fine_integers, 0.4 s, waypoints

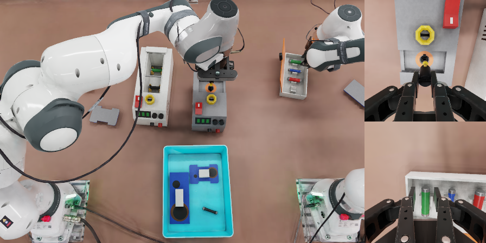R 583 -501 51, 13 -3 -99, -97 19 -14, 31. L 429 -76 200, 1 -1 -100, 1 100 -1, 20. Camera -38 27 1054, 32 1 -95, -1 -100 -1
58342,-50123,5059,-19421,23572,-1654,3105,42901,-7625,19962,224,31317,-131,1977

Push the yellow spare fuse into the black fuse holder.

58199,-50226,5276,-19409,23601,-1674,3166,43112,-7909,18208,815,31195,-35,33
